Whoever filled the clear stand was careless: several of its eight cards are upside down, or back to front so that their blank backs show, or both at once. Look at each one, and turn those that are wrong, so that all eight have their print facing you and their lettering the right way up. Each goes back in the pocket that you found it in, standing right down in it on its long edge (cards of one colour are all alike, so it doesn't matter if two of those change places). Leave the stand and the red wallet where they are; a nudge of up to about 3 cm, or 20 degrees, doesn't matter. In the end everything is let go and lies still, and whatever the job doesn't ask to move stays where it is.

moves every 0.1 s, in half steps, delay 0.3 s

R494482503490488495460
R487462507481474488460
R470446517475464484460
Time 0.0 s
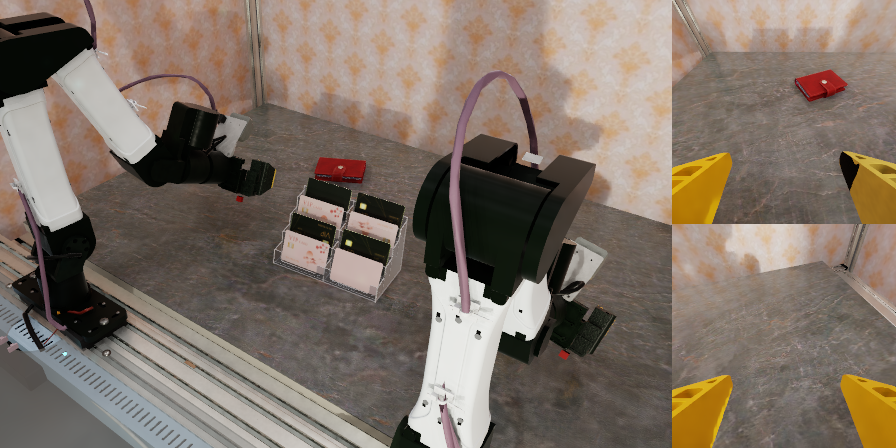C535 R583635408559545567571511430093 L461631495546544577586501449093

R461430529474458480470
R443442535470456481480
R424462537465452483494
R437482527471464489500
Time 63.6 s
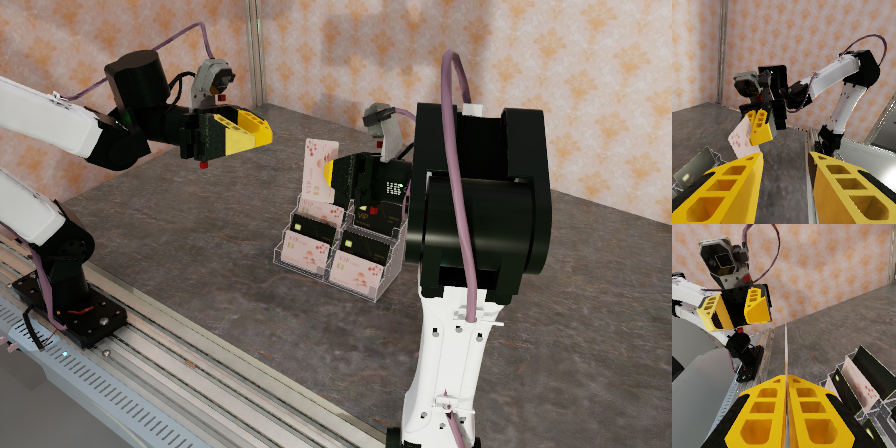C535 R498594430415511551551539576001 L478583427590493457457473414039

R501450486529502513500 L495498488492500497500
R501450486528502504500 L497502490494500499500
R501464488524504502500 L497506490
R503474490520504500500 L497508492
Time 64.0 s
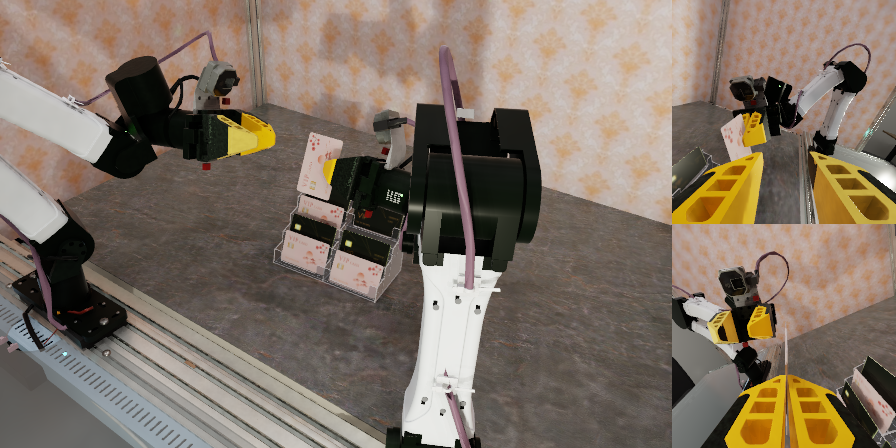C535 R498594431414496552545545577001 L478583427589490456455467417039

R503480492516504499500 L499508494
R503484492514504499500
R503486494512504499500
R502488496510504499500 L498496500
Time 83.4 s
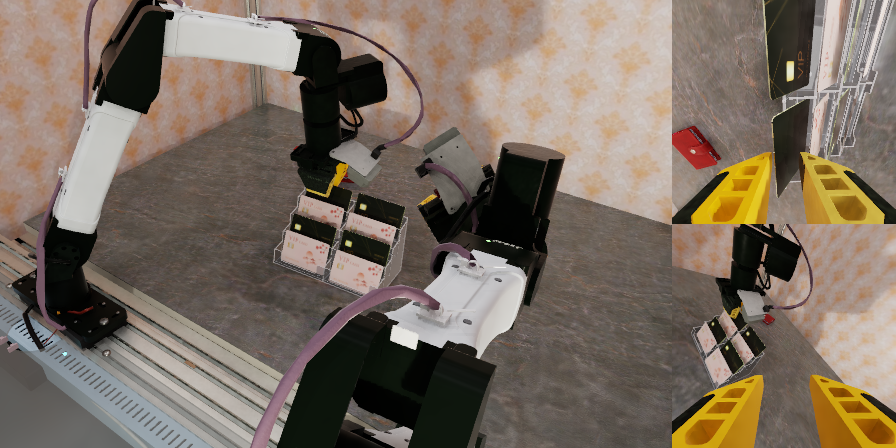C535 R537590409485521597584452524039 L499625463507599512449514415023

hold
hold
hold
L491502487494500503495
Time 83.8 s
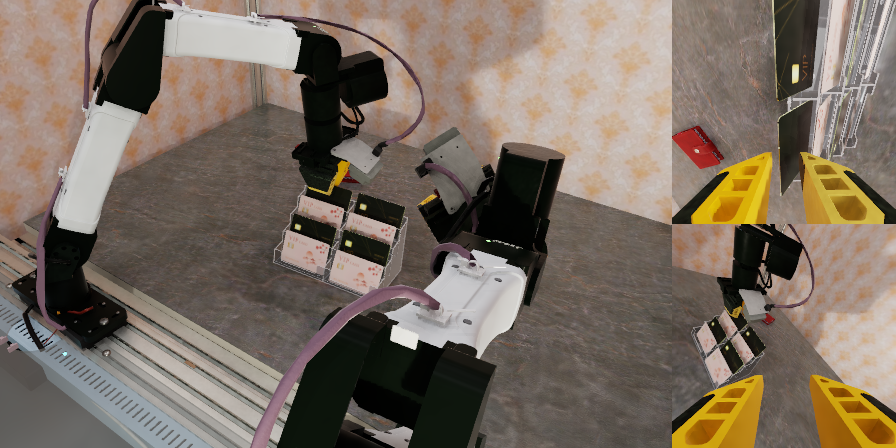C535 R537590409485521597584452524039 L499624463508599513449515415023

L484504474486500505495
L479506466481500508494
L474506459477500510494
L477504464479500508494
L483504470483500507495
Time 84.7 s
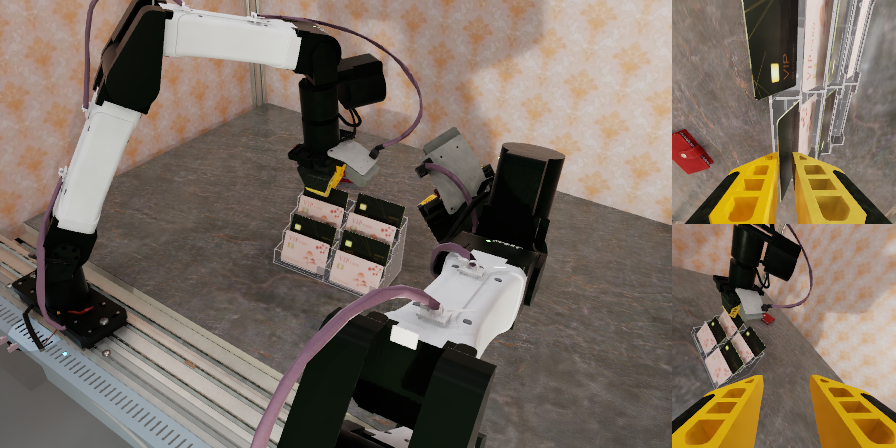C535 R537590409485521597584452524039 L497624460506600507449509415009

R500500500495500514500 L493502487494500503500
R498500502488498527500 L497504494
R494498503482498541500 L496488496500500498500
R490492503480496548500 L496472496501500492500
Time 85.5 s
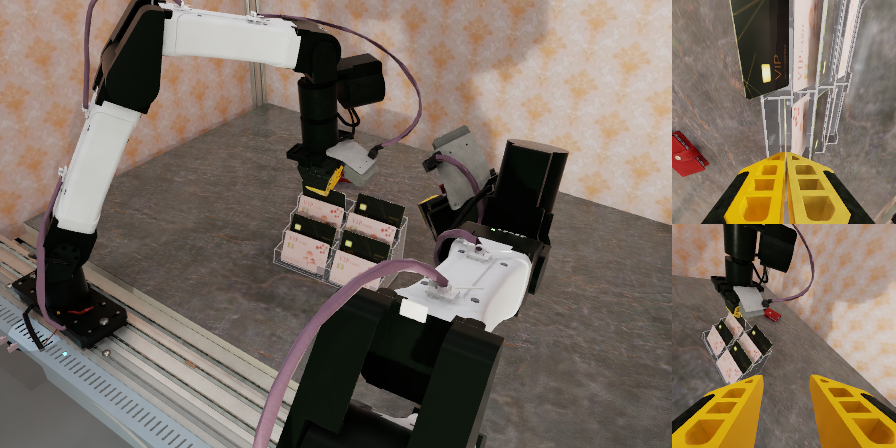C535 R537593410482527595591467526039 L497624459505600505449507414000

R463482509479492558500 L495408491518516457500
R457482508479490558500 L503432490520524456500
R451480510481490559500 L513450489522528452500
R451476510481490557500 L521454488525530450500
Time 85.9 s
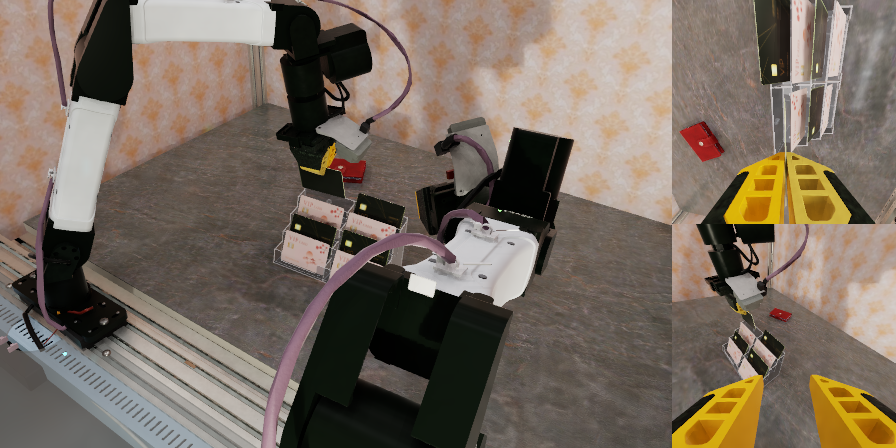C535 R536592411476530592596491528039 L495612458516598509448516416000

R451474510481490557500 L527448484527532444500
R451472512479490556500 L534442481527532440500
R451472512479490556500 L537442473527534440500
R449474511479490558500 L537442469528534438500
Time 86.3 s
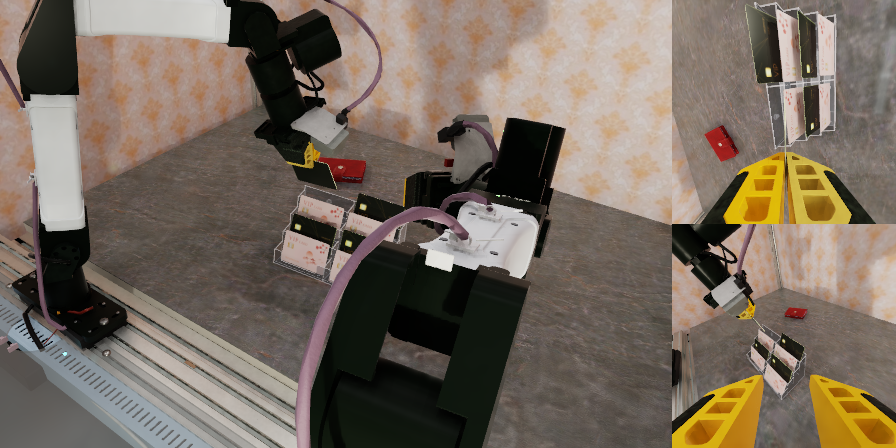C535 R531592413467532589594517529039 L491608455532594513443530424001

R451474512479492558500 L537442463530536438500
R451470514481492557500 L536442459530536438500
R452462516485492555500 L538440457530536436500
R454456518487492553500 L538438457528536436500
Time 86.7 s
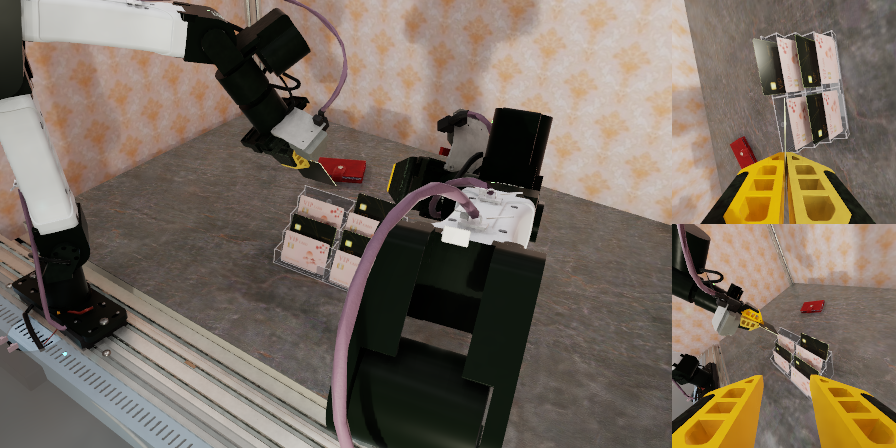C535 R525592415458532585586543527039 L490607452551584516441548435001

R456454518489492553500 L536438455528536436500
R456454518489492553500 L534436455530536434500
R458454516489492553500 L530434453530536432500
R459456514487490553500 L528432452530536432500
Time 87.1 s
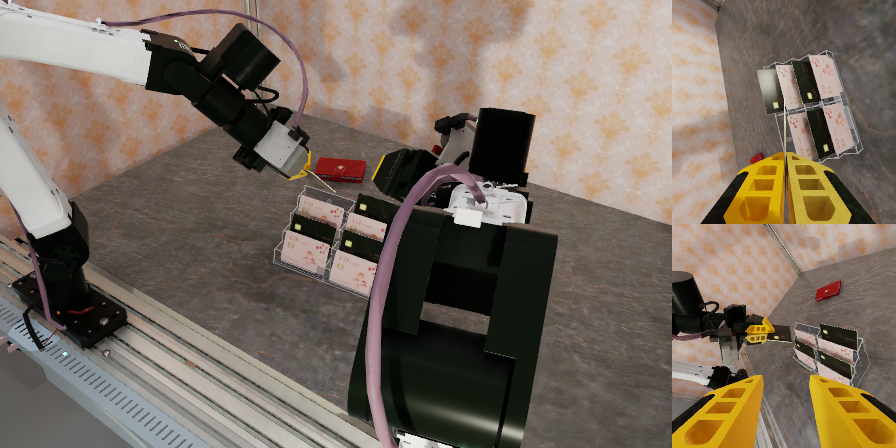C535 R519592417449530581572566520039 L490607446569571514443565450001

R461462513485490553500 L528428454528536430500
R463468511485490551500 L528426456528534432500
R471472505490490539500 L525424464523528442500
R474478502491490537500 L521422468523526444500
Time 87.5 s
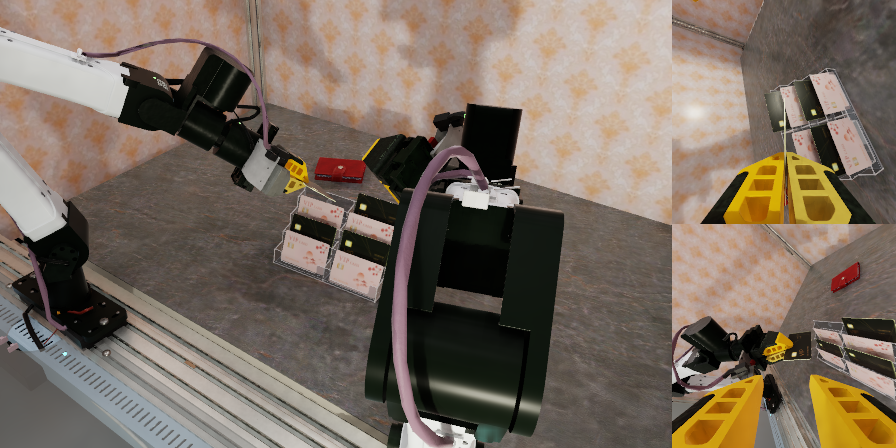C535 R515589420443523579554583515039 L491608441583556508450579465001

R474484500489490537500 L517420467523526444500
R474488500489490537500 L511432469523526446500
R474488500486490541500 L509434469525528444500
R476486500486490545500 L509432471526530438500
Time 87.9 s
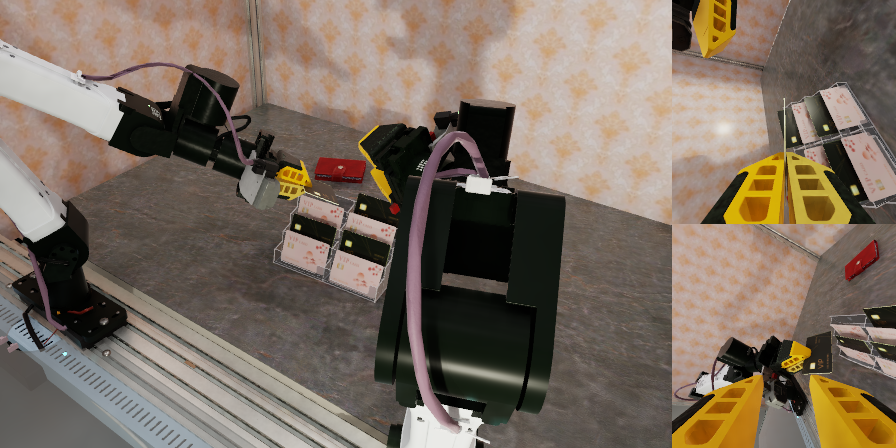C535 R512586422439516577537592510039 L493607437591540501461589476001

R478484498484490549500 L508438477528532436500
R480484496483488551500 L506442482528532436500
R482482494489490537500 L503434484525526446500
R484482495496490524500 L499426484520518454500
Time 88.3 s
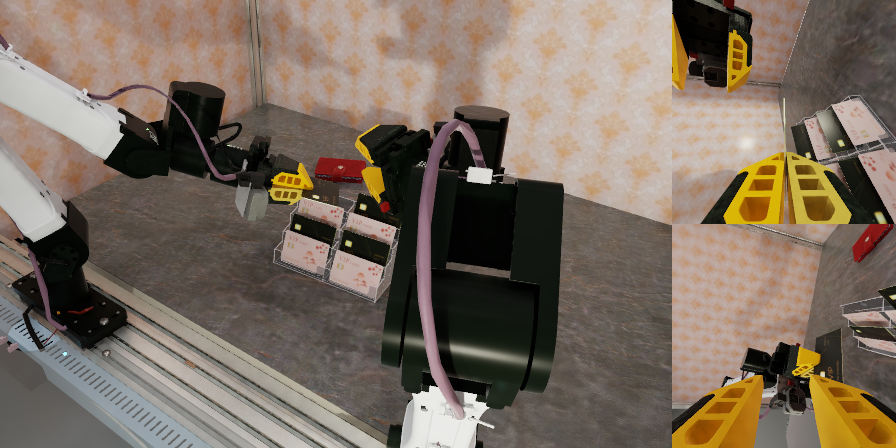C535 R510587423436510576519598503039 L493606433596525491474596487001

R485482493501490512500 L495426484518512461500
R487488493501492506500 L495444488513506471500
R487496493500492504500 L495460491508504479500
R487500493498492504500 L494468495508502483500
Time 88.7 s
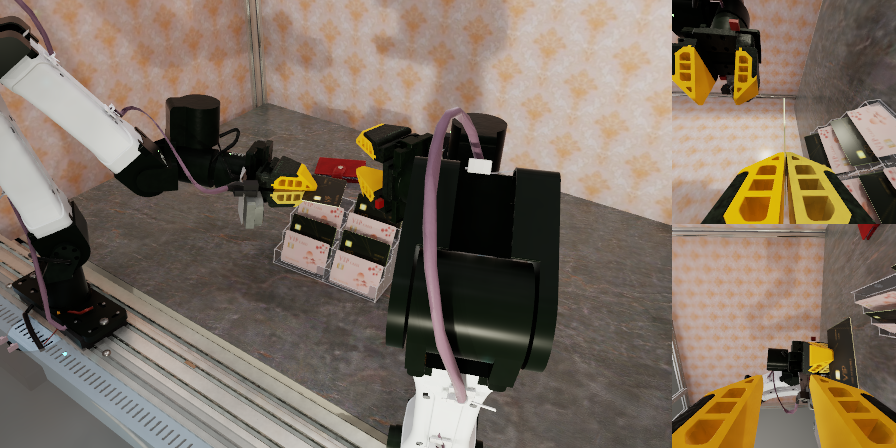C535 R509585424434503575502600497039 L495604432598511482488599495001

R488500495498494502500 L494474495505502486500
R494502497 L496478498505500488500
L498482500503500492500
L498486500
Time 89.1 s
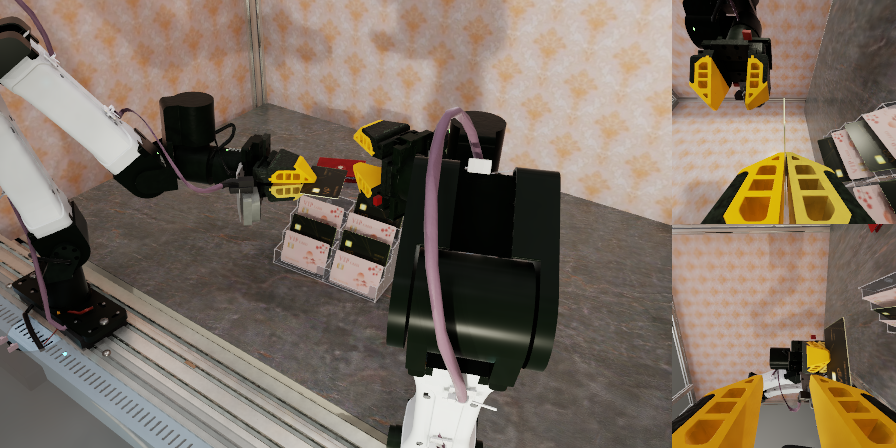C535 R508584423432502573500600498039 L494600431598505480495600498001

L500492502
L500494502
L500494502
L500496502
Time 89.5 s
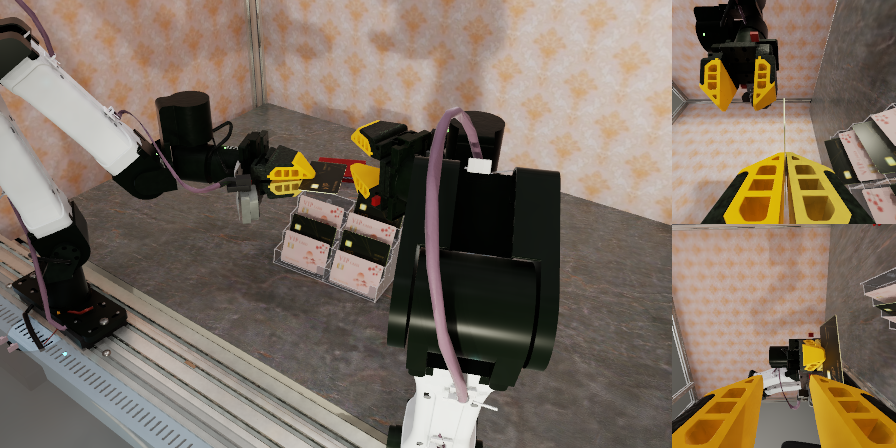C535 R507584423431502572500600498039 L494599430598502480498600499001

hold
hold
hold
hold
R502522502500500500500
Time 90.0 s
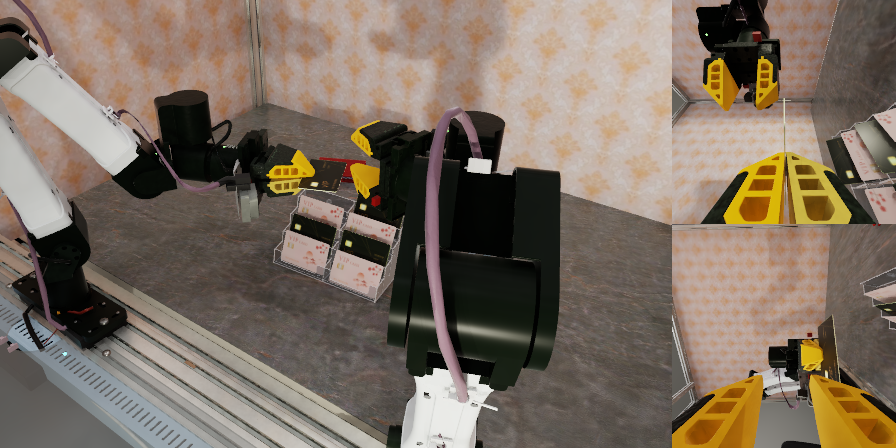C535 R507584423431502572500600498039 L494598431598501480499600500001

R502542502502500502500
R500562504
R498560504508500501500
R498526502514500499500
R491504507518500498500
R487496513518500498500
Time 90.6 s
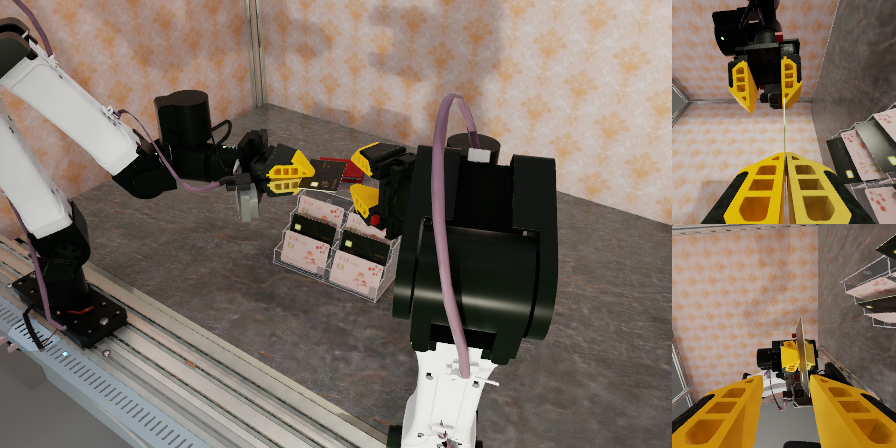C535 R508594423431505572498600492039 L494598431598501480499600500001

R480494518516500499500
R482492522512502499500
R488482523512506499500
R494476524512508499500
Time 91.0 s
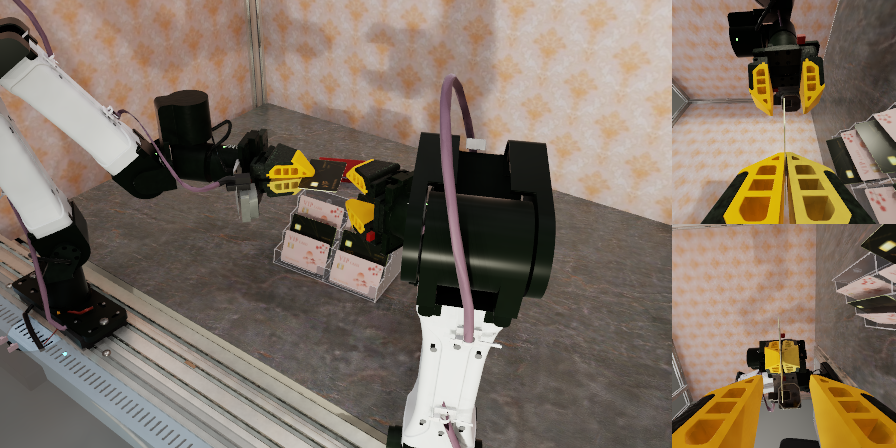C535 R505600424429503571499600494039 L494598431598501480499600500001

R496474528512508499500
R497472530512508499500
R497472530512508499500
R497472530512508499500
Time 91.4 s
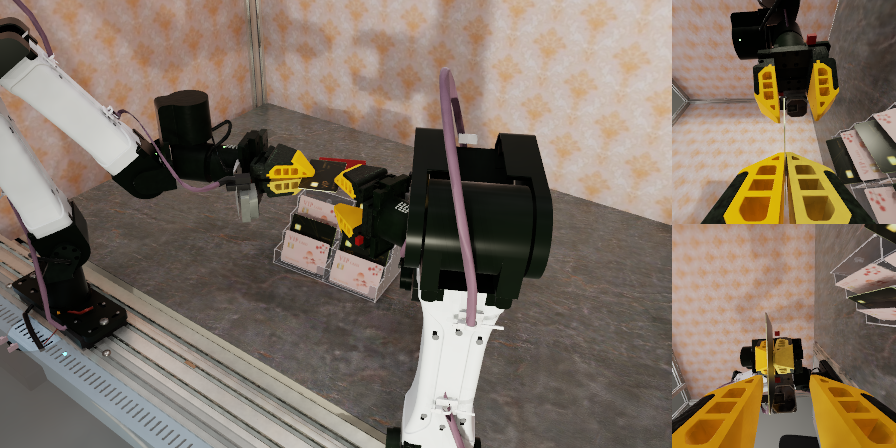C535 R502602425428503569499600494039 L494598431598501480499600500001

R500474524512508499500
R504474520512508499500
R507472517512508499500
R507472517512506499500
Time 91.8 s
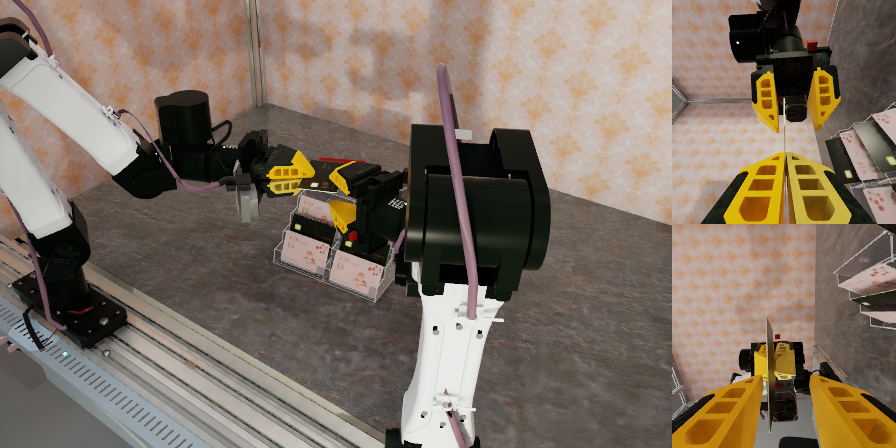C535 R500602428428503569499600494039 L494598431598501480498600499001

R507472515512506499500
R507476513510506499500
R503486508506504501500
R502492504
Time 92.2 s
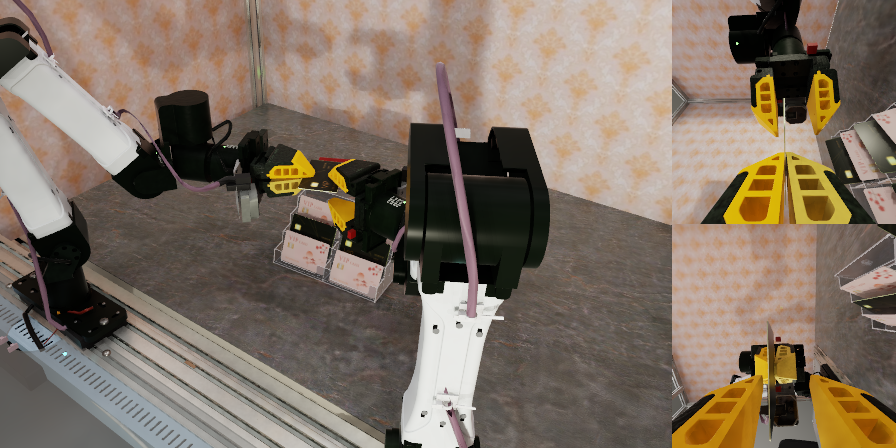C535 R500601429429503570499600495039 L494598431598501480498600499001

R500496502
hold
hold
hold
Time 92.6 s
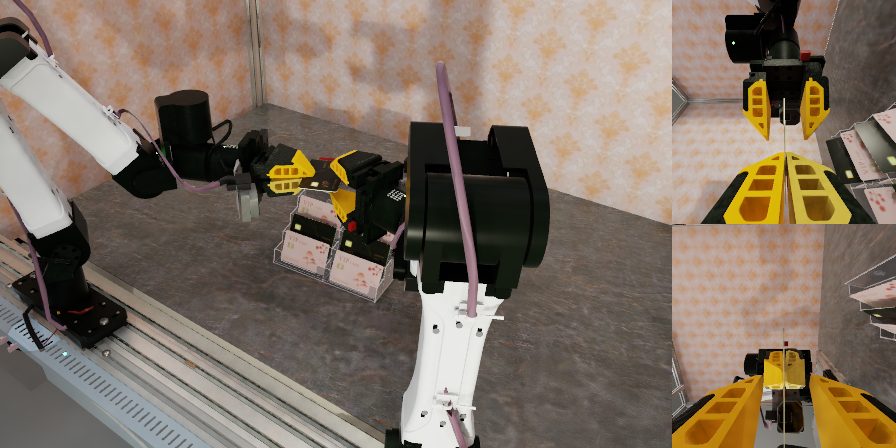C535 R501598430431500572499600499039 L494598431598501480499600499001

hold
R500502500500500500461
R500502500500500500461
R500500498500500500484
hold
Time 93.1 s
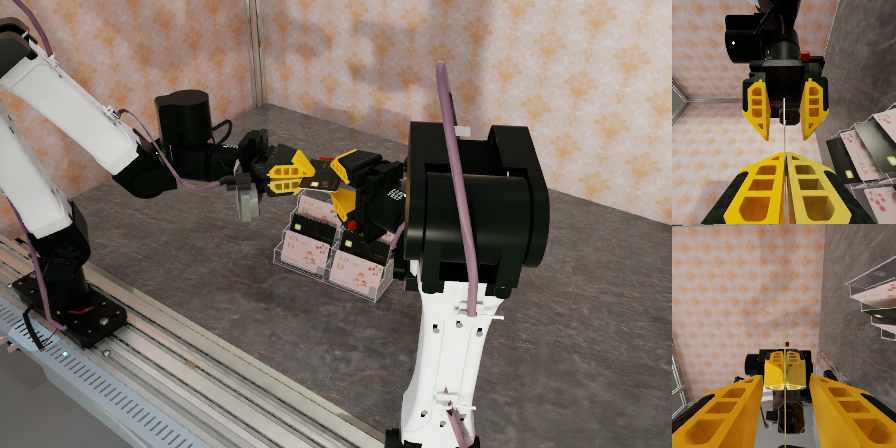C535 R501598430431500572499600499028 L494598431598501480499600499001

hold
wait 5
L492498501500500498539
L484498503500500500539
L459488508488500497523
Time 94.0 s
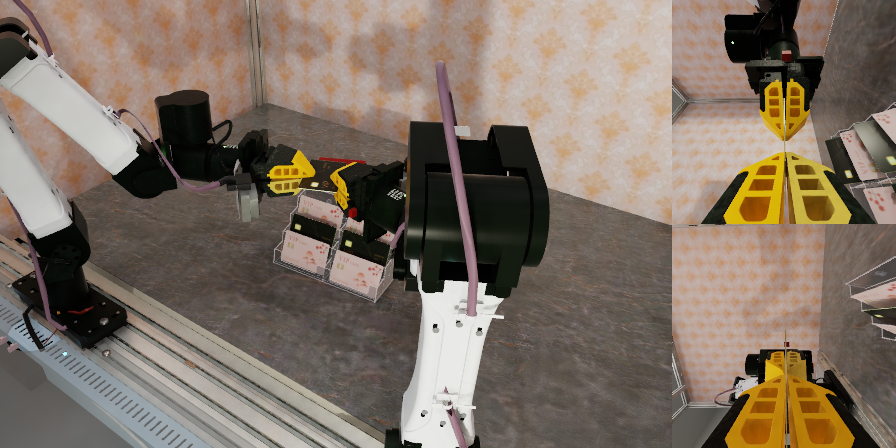C535 R501598430431500572498600499000 L494598431598502480498600499001

L441486511476500498500
L437498508470502503500
R500502500502504498500 L458496502467504505500
R500502500502510496500 L476498498469506507500
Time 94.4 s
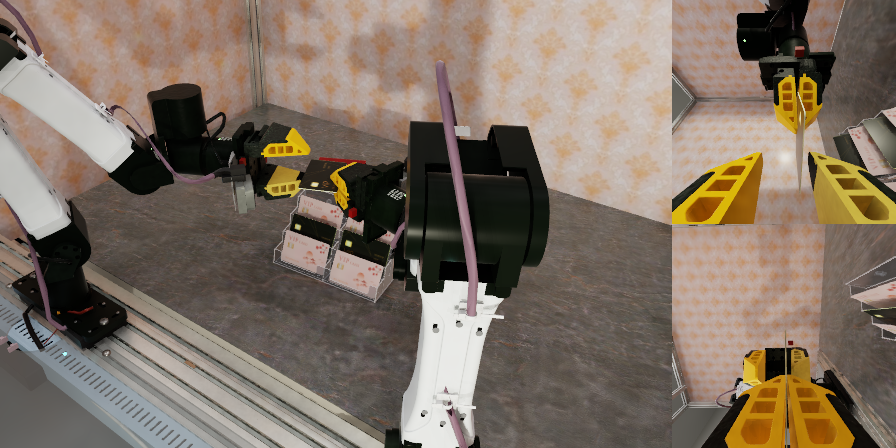C535 R501598430431500572498600499000 L491594433598497481502600498039

R500502500504512496500 L488504497471506511500
R502502498505514494500 L494506499475504512500
R504500498507512495500 L496502502479502510500
R504496498507512495500 L498498504483502507500
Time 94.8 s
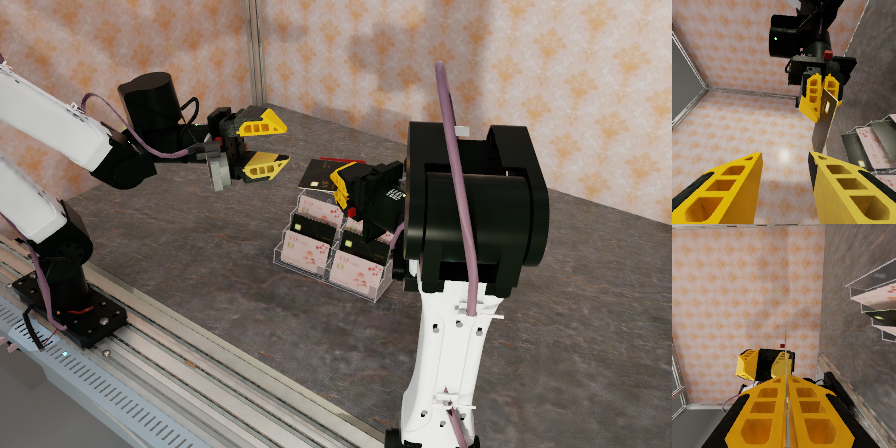C535 R500598430432500573499600499000 L485588434598491481506599487039

R502496498506510497500 L499496506485500507500
R502496496506510497500 L499496506487500507500
R502494496506510497500 L500494504488500505500
R502492496508508497500 L500498504490500505500
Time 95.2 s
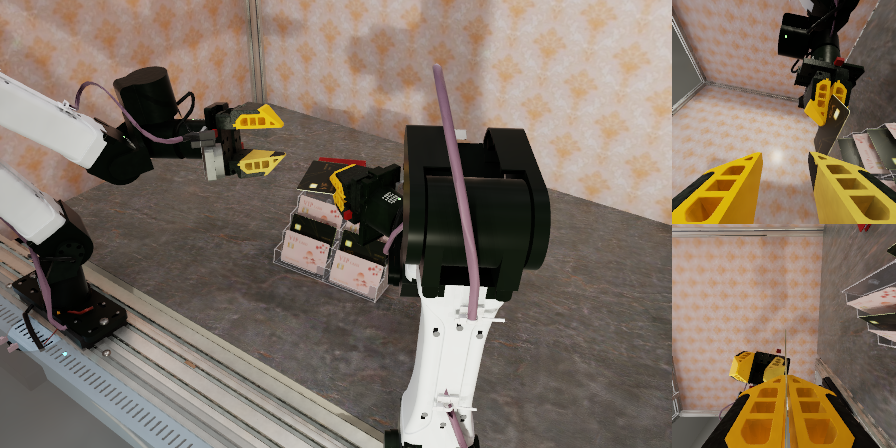C535 R501599431436500577500600500000 L484586434598491481505598479039

R504490498513520493500 L502506504446504515500
R504490498517532489500 L502510504406508524500
R506488499523542486500 L502510504371510529500
R512480503527548484500 L502510502354512533500
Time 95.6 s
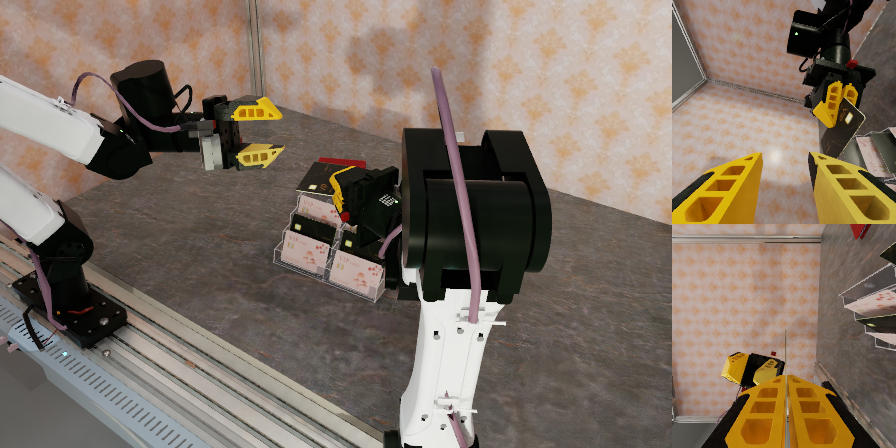C535 R501600431439501579501600500000 L483584435598491481504596474039

R522478506523540488500 L502510502346512534500
R524474506519528494500 L502510502342514534500
R524476504514518495500 L502510502338514534500
R514478499512510497500 L502508504338514534500
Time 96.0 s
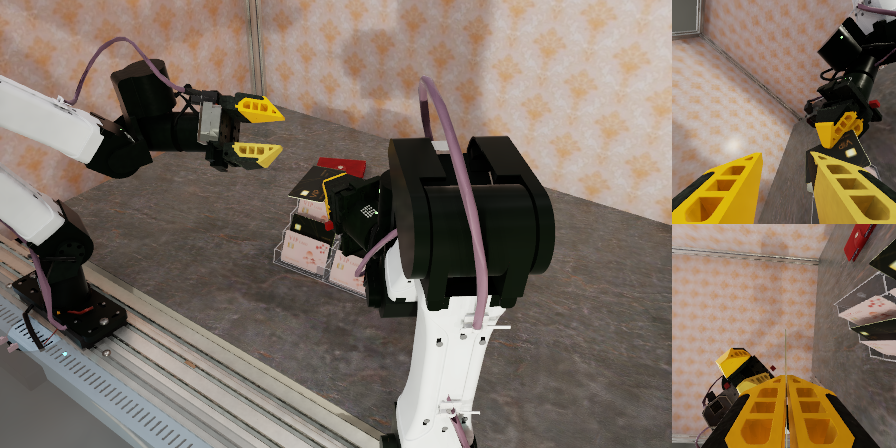C535 R498602430451500587508600504000 L483584435598491481492568427039

R508480497512506497500 L502508504338514534500
R506480497510504499500 L502508504338514534500
R502484496508502499500 L502508502338514534500
R500488496 L504508502340514534500
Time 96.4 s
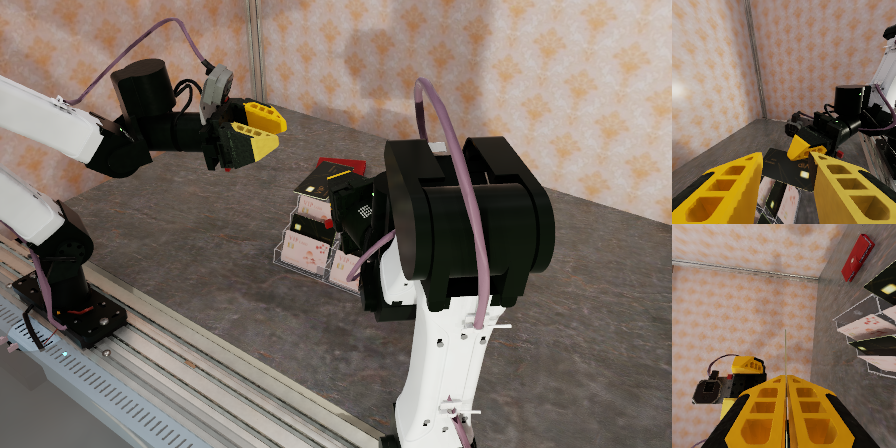C535 R501601431459498591510599507001 L483584435598491481481498402039

R500494498 L504510502340514534500
L504510502340514534500
L504510504383510526500
L504510504428506518500
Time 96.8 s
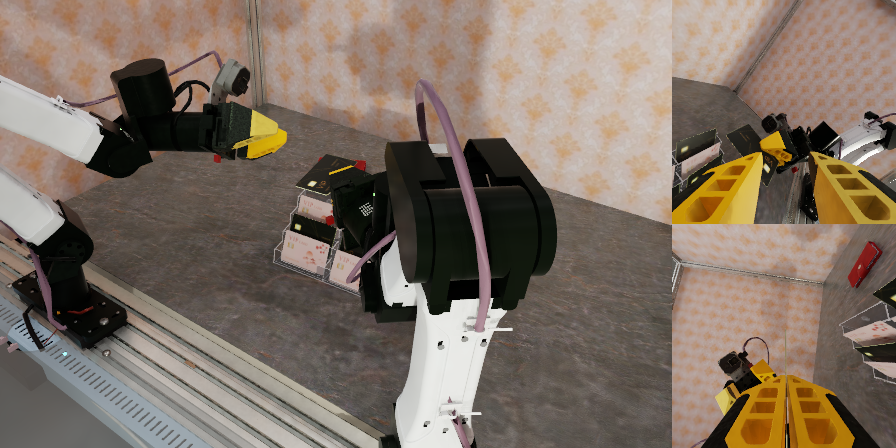C535 R501598431461494592511599511001 L483584435598491481481428433039

L504510504463502511500
L504510502481500506500
L504510504491500505500
L504510504
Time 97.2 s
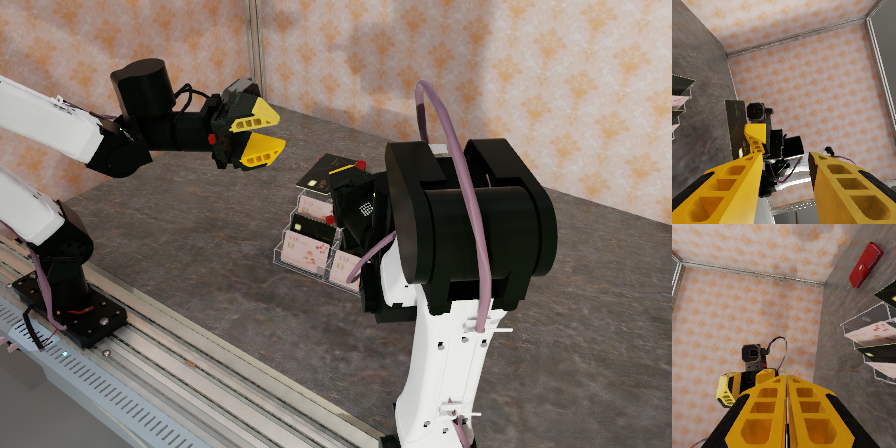C535 R501598431461494592511599511001 L483583435598491481488402482039

L504510502
L504508502
L504506502
L502504502
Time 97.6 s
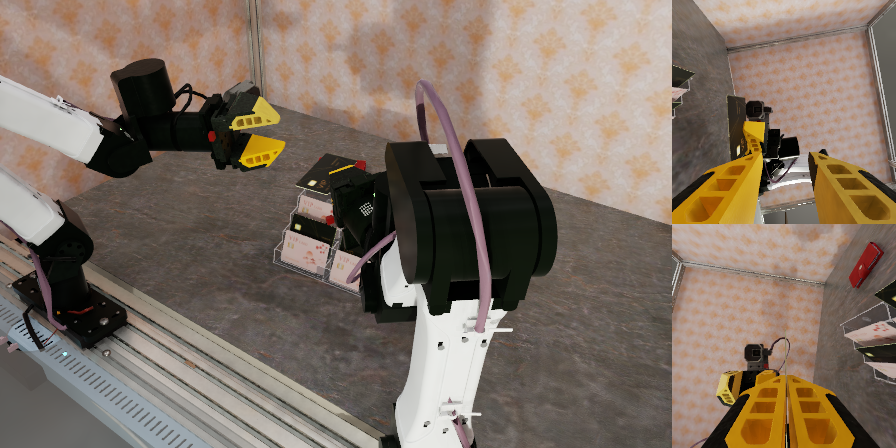C535 R501598431461494592511599511000 L483584435598492481489401487039

hold
hold
hold
L502520502
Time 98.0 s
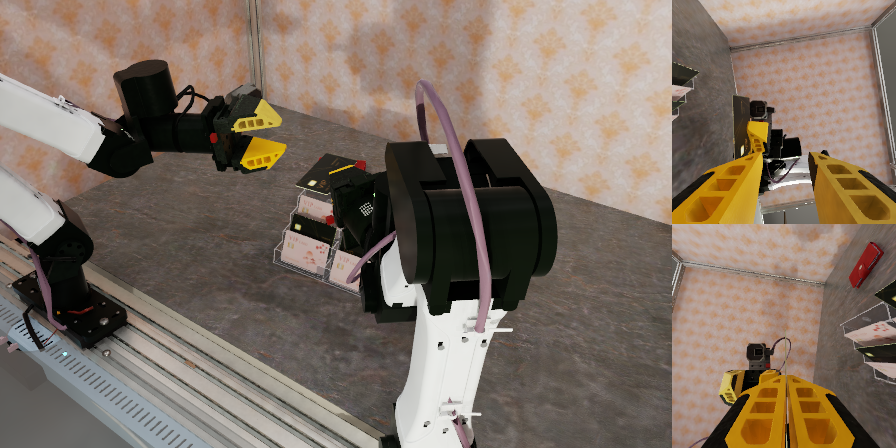C535 R501598431461494592511599511000 L483585435598493481491401488039

L506542505500498498500
L509562507
L506570503501500494500
L500542498503500490500
L503516494507500485500
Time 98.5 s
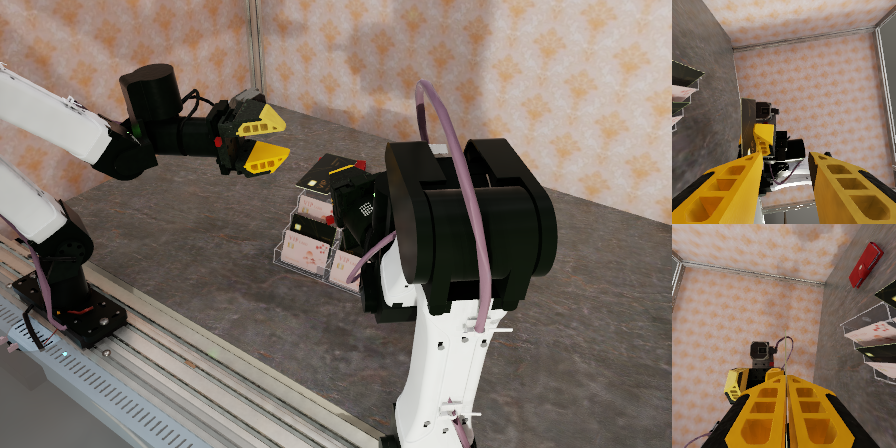C535 R501598431461494592511599511000 L485589436598495481493401489039

L507500491508500483500
L505500490505500486500
L511496489503498490500
L515486485503498490500
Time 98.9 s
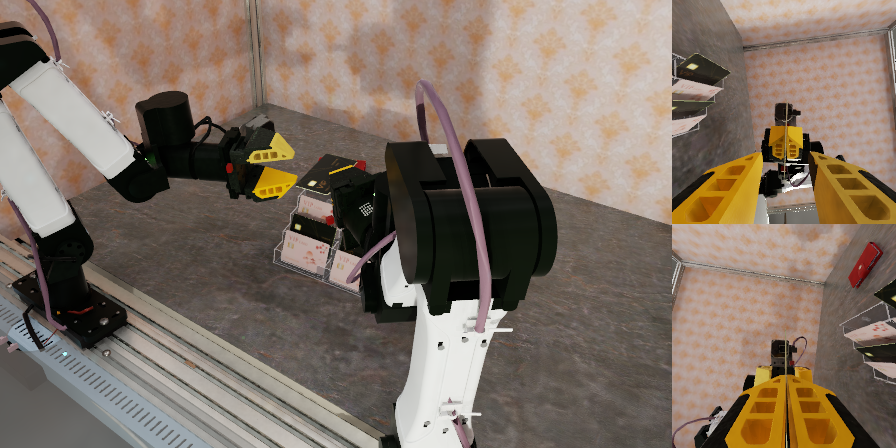C535 R501598431461494592511599511000 L487599437598496481494401490039

L519488486501498492500
L521488494501496494500
L518486498503494494500
L518486498503496494500
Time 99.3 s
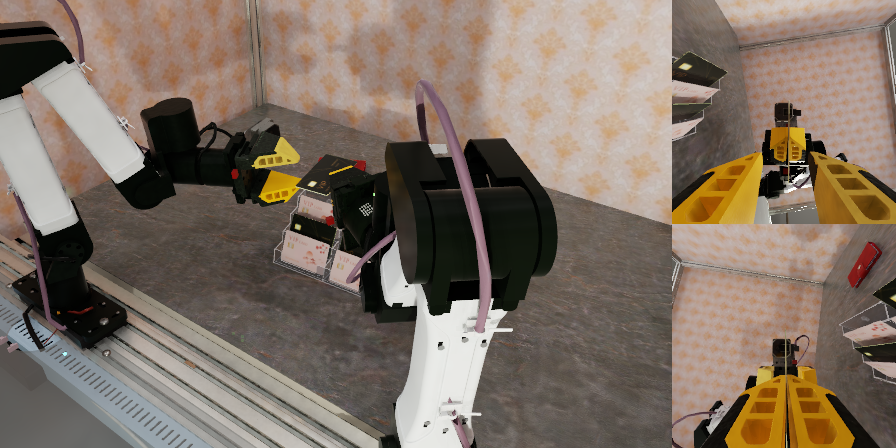C535 R501598431461495592511599511000 L489600436598494480492401489039

L520492496
L520496496
L512498495
L506498497
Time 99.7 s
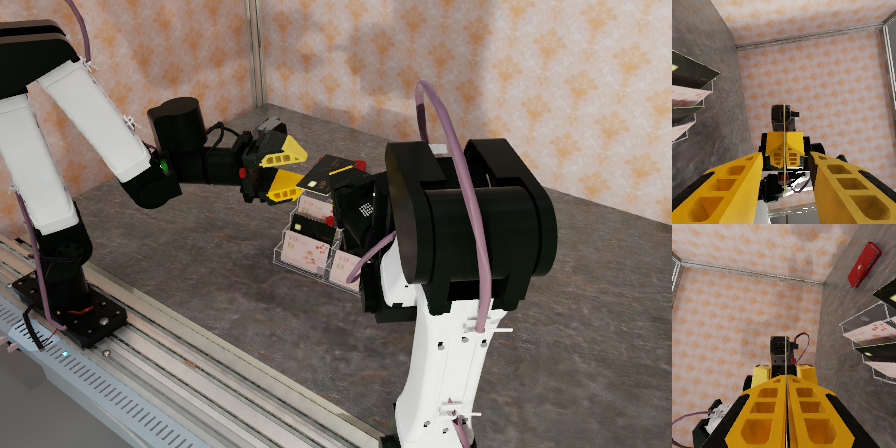C535 R501598431461495592511599511000 L492598436598493480490401489039

L504502498
L504502498
L502502498
L502500496
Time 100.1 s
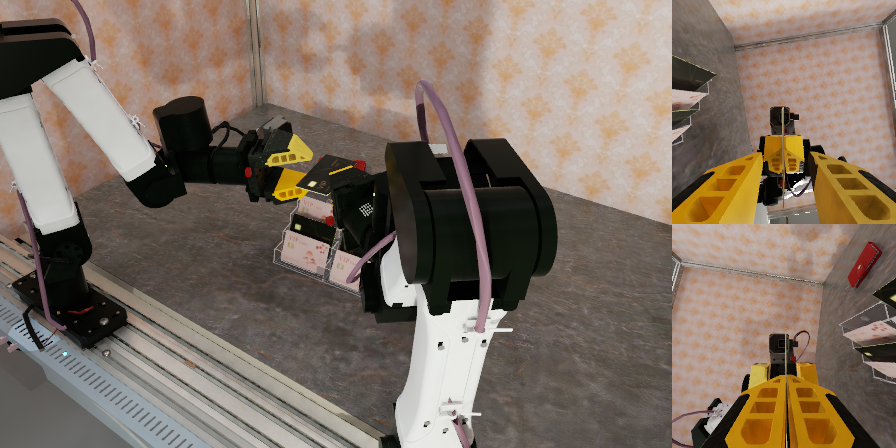C535 R501598431461495592511599511000 L494598435598492480490401488039

L502498496
hold
hold
hold
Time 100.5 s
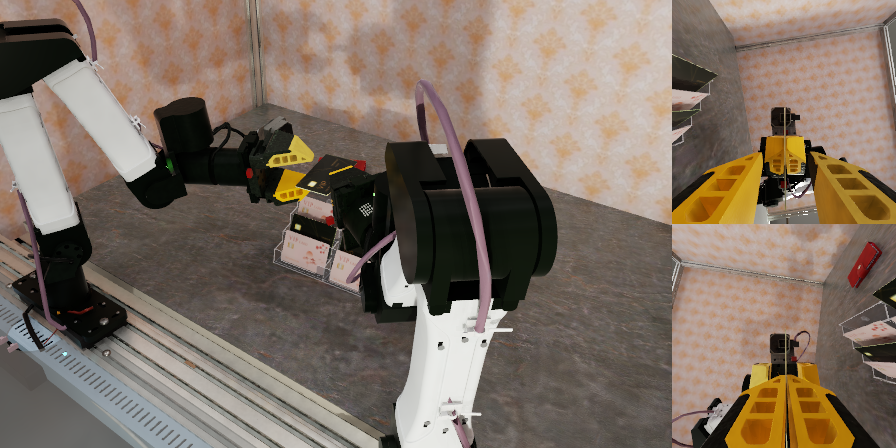C535 R501598431461495592511599511000 L494598435598492480490401489039

hold
hold
L498500498500500500460
L498502498500500500460
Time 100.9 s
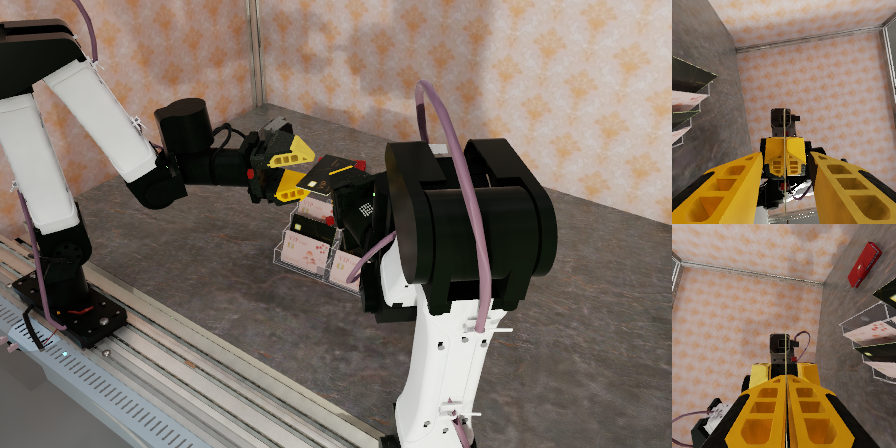C535 R501598431461495592511599511000 L495598435598492481490401488039

L498502500500500500483
hold
hold
hold
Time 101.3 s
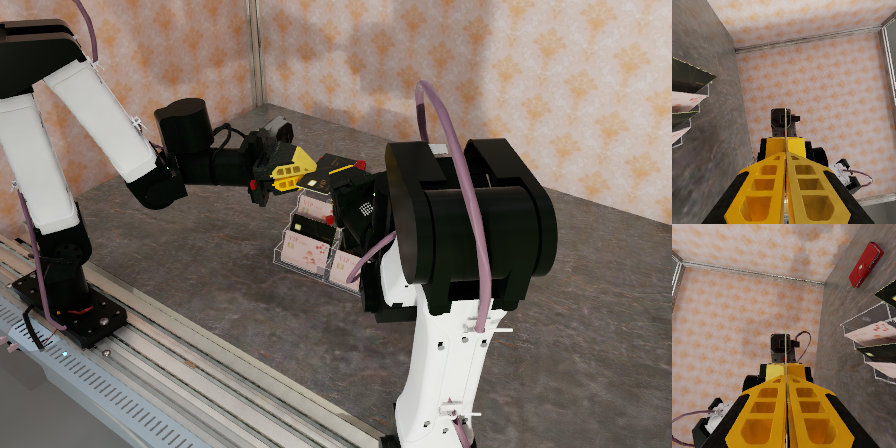C535 R501598431461494592511599511000 L495598435598492482490401488000

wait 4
R500504496500500500540
R503504492500500500540
R514502481503502492525 L500502500512508505500
R525502472504504482500 L500504500523516510500
R535500473507506468500 L502506502535526513500
R538498481512508455500 L503496508541530514500
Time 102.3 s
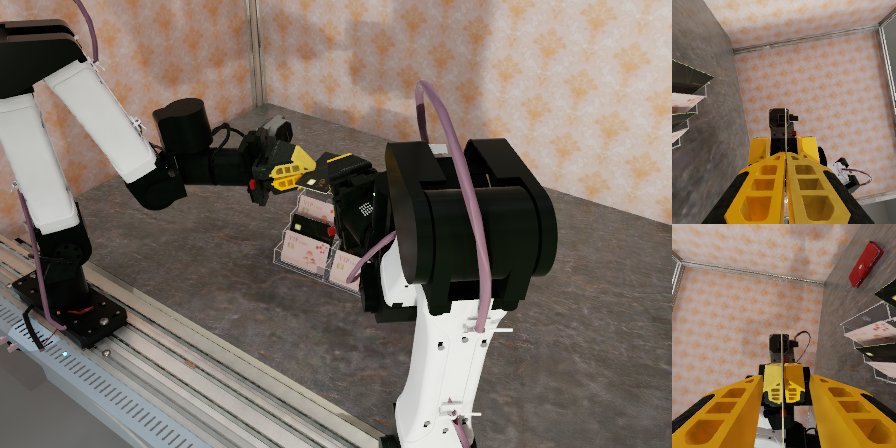C535 R501598431460494592511599511039 L494597435598491481488402487000

R535504489511506447500 L503492510545534514500
R533510491509506443500 L499498506543536518500
R535506489509506441500 L495504508542536520500
R533500489511504439500 L491508507540536522500
